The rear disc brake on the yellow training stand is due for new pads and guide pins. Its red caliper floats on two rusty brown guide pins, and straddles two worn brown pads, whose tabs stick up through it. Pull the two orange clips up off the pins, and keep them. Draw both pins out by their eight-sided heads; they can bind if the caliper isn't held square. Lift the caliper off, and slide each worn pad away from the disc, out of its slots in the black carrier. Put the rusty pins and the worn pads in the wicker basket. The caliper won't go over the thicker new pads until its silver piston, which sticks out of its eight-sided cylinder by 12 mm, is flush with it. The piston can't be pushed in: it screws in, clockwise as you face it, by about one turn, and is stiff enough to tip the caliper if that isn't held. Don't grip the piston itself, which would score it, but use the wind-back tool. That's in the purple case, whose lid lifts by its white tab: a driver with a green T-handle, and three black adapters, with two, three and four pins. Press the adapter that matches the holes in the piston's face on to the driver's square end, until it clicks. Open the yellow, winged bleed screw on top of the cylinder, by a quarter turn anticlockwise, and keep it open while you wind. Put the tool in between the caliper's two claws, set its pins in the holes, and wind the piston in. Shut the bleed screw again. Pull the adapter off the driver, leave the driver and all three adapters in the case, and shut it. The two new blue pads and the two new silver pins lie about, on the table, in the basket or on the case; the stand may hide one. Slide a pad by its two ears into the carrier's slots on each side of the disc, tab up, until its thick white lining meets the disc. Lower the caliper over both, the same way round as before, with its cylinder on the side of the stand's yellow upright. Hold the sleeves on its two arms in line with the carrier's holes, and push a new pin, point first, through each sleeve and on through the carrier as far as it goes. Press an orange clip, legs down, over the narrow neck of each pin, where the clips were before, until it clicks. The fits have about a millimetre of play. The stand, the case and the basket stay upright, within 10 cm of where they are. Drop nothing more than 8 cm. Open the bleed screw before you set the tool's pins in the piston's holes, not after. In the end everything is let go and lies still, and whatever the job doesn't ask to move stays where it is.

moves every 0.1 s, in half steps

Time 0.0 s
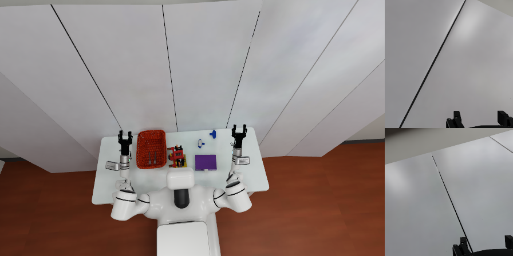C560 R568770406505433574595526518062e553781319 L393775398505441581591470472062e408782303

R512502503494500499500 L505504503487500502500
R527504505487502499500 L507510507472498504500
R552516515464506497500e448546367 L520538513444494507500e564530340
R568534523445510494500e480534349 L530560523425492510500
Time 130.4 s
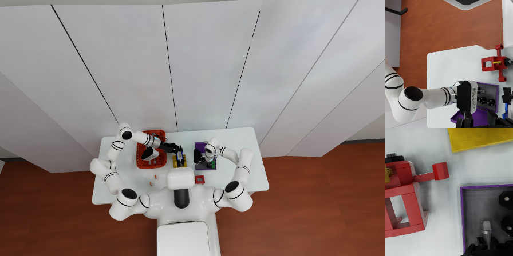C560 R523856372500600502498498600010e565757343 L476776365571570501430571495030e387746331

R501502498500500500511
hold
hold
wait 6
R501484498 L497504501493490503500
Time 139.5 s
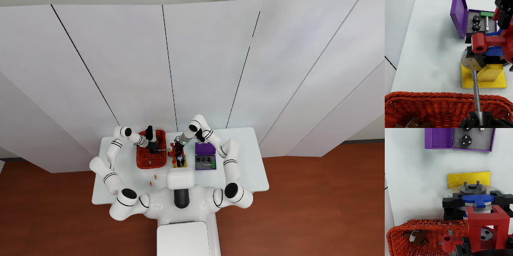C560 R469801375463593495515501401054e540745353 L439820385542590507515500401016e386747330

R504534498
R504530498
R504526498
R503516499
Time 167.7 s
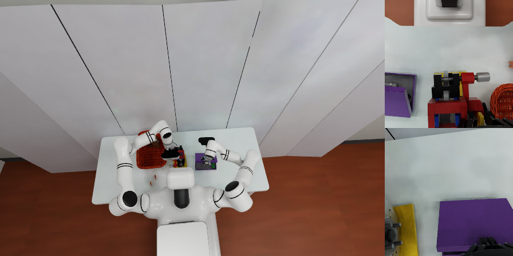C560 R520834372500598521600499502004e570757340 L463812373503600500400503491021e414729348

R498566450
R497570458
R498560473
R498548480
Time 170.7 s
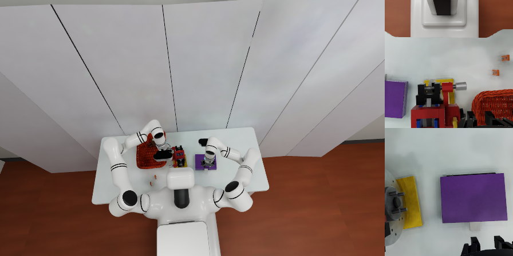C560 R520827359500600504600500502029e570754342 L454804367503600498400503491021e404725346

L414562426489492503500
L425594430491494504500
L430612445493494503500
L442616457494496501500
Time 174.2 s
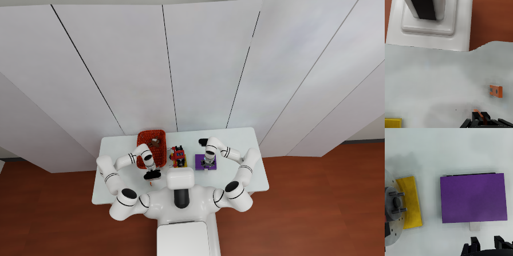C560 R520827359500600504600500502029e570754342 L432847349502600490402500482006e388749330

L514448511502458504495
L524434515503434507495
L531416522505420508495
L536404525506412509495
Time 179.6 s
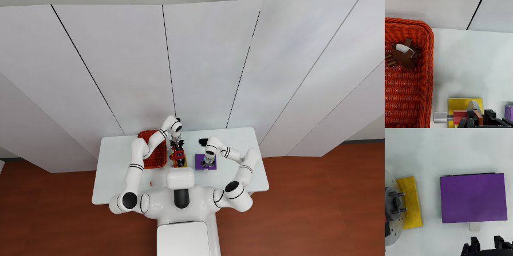C560 R520827359500600504600500502029e570754342 L471817392499600509599500514019e434734348

hold
L501486498
L501470498
L497456501
L492454502
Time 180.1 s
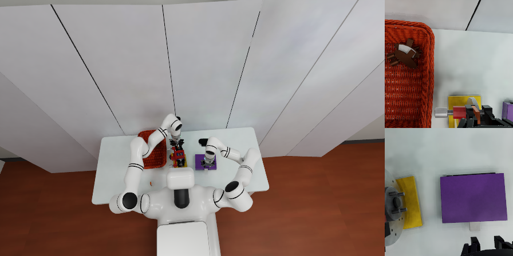C560 R520827359500600504600500502029e570754342 L471812391498600508599500513020e434732348

L464462494
L436470486
L397490469498498503500
L382502455495498504500
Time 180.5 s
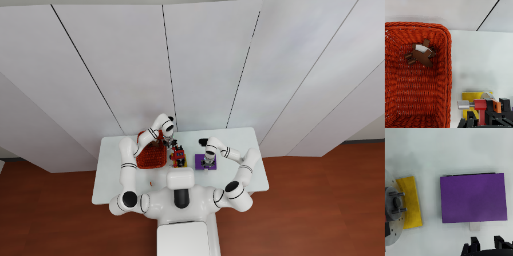C560 R520827359500600504600500502029e570754342 L458807386498600508599501512020e418732348

L387528435494496501500
L398544425496496500500
L415560412493498500500
L426566407493496500500
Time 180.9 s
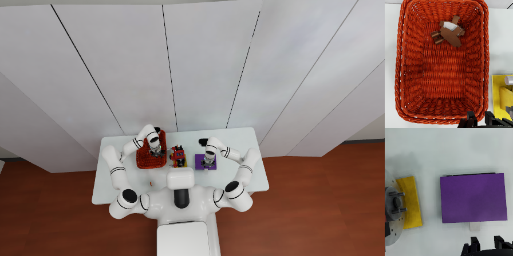C560 R520827359500600504600500502029e570754342 L440816370498600505599502513020e397741340

L441570402
L443570401497498498500
L450568398495500497500
L452566395
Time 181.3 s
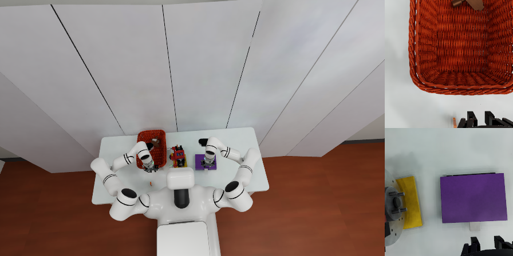C560 R520827359500600504600500502029e570754342 L430830350499600502599500512020e384750326

L461556410497498498500
L468546426
L479536459
L491530480
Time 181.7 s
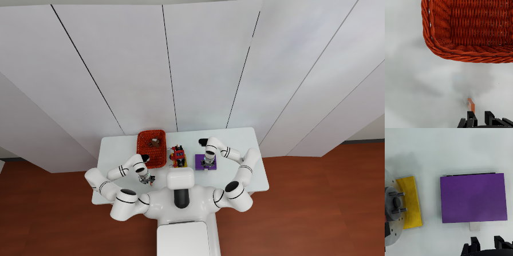C560 R520827359500600504600500502029e570754342 L426839338500600501599500513020e378754315

L497516498
L498506496
hold
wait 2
L498516499
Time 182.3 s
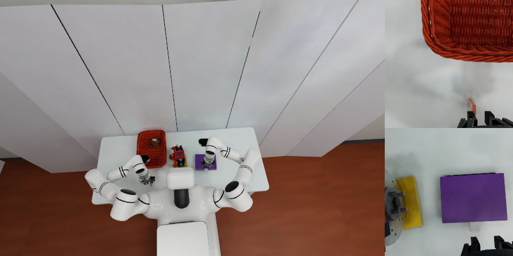C560 R520827359500600504600500502029e570754342 L425840337500600501599500513020e378755314

L499532502
L500542500
L500542500498502499500
L501536498
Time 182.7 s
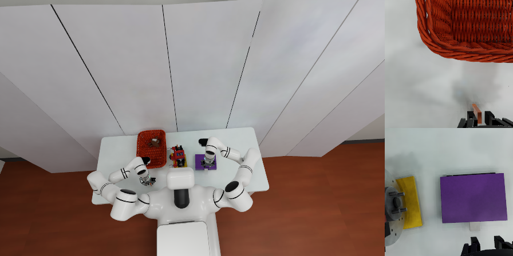C560 R520827359500600504600500502029e570754342 L425848338500600500599500512020e379758312

L503530499
L501518498500500500480
L501506498500500500480
L500500500500500500490
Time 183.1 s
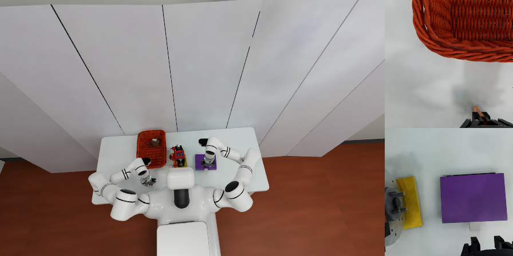C560 R520827359500600504600500502029e570754342 L425852338500600500599500512006e380760311

L500500500500500500496
L500500500500500500495
L500500500500498500495
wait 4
L500484500
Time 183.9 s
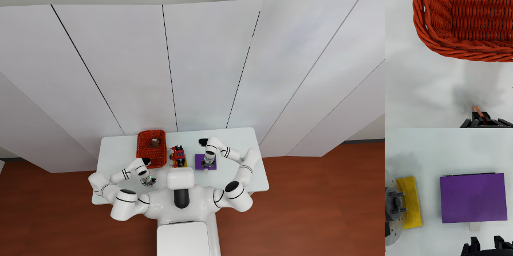C560 R520827359500600504600500502029e570754342 L425852338500600500599500512006e380760311

L500468500
L512456507
L523452512
L553430521
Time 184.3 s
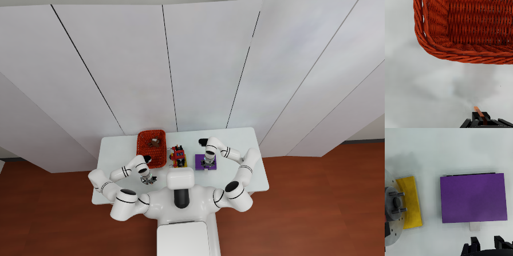C560 R520827359500600504600500502029e570754342 L429842339500600500599500514006e382757317

L576412526
L589398531
L586392528501506503495
L587394530
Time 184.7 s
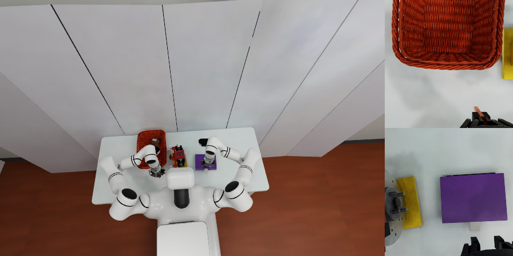C560 R520827359500600504600500502029e570754342 L445822344499600500599501515006e396751334

L592398533
L602420544501504498495
L610438554e603430550
L605470555e597446534
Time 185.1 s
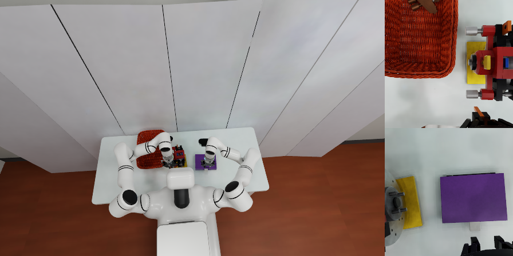C560 R520827359500600504600500502029e570754342 L465808354500600499599500514006e415740346

L596494554
L560512532
L531516514
L510512504
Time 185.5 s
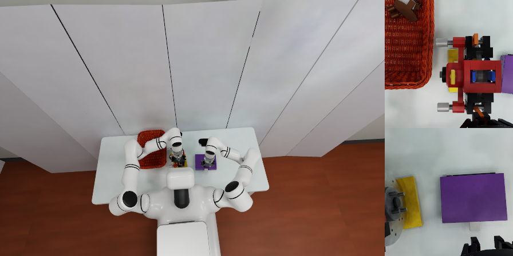C560 R520827359500600504600500502029e570754342 L475810360500600500599500513006e425737348

L504504500
hold
hold
L503504502500498500495
L505510503
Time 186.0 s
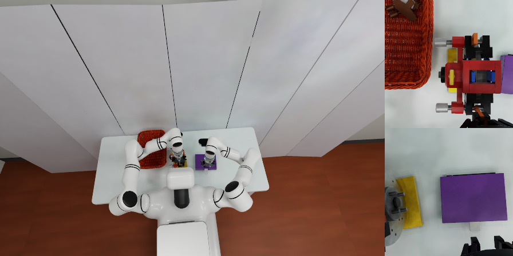C560 R520827359500600504600500502029e570754342 L476811360500600500599500514006e426738348

L501512503
L500512500
L497514501
L498514499
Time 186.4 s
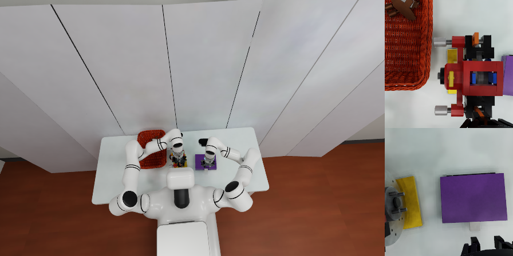C560 R520827359500600504600500502029e570754342 L475813360500600500599500514006e426739347

L498516499
L498518499
L498520499
L498522499
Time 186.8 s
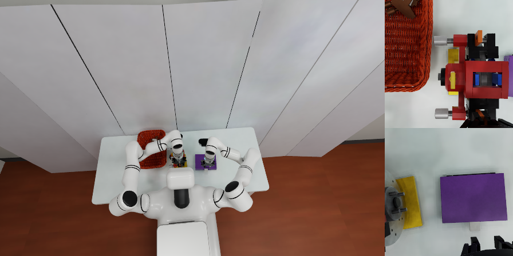C560 R520827359500600504600500502029e570754342 L475816360500600500599500514006e425741347

L501514498
L501506498
L500506500
L500506500
L501506498
L501506498
L500506500
L500506500
L501506498
L501506498
L500506500
L500506500
L501506498
L501502498500500500516
L500500500500500500516
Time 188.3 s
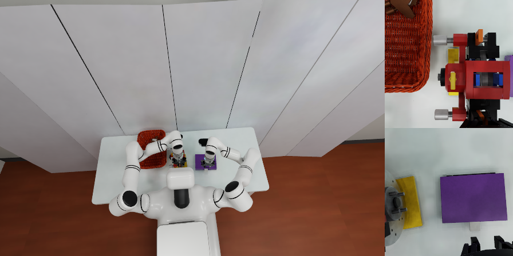C560 R520827359500600504600500502029e570754342 L475817360500600500599500514008e425741347

L500496500500500500512
L500494500
L502484501
L502474501
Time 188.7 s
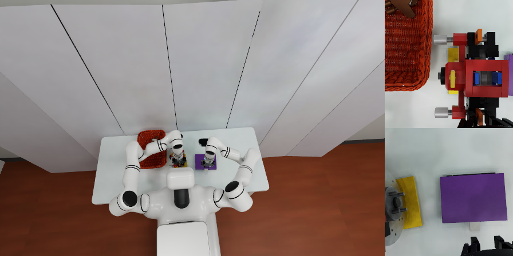C560 R520827359500600504600500502029e570754342 L475815360500600500599500514020e425740347

L494460501
L490452501
L469438500
L451428496
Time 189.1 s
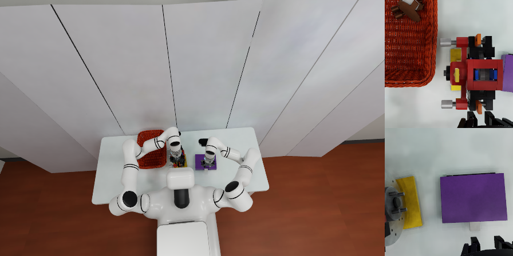C560 R520827359500600504600500502029e570754342 L473807359500600500599500513020e424736348

L449442499
L461460499
L479480499
L492492502e488486500
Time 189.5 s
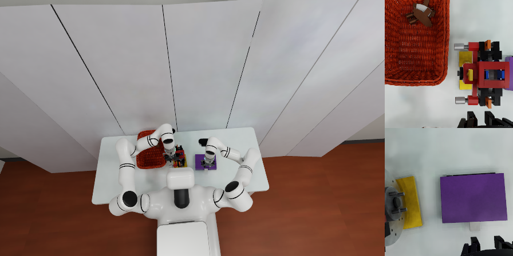C560 R520827359500600504600500502029e570754342 L466798359500600500599500514020e418732348

Le493488500
hold
hold
hold
